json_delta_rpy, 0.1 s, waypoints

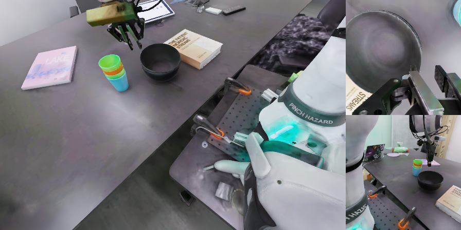R 573 60 149, -4 -16 -99, 79 61 -13, 32. Camera 107 370 472, 38 -39 -84, -77 -63 -5

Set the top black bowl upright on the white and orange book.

{"arm": {"position": {"x": -0.8, "y": -8.1, "z": -48.5}, "rotation": {"roll": -0.8, "pitch": 0.5, "yaw": 0.1}, "grip": 0.35}}
